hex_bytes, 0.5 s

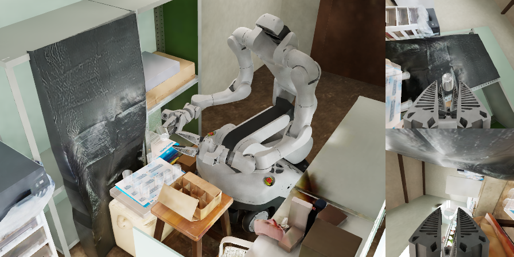R -133 1046 1506, -37 -22 -90, -24 96 -14, 49. L -71 1047 1438, -94 -17 30, 23 -96 17, 62. Camera 1272, 0 56 83, 100 0 0

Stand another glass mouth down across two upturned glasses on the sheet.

7F37F880A84380D827AF67F98047F57FA8007F57A8
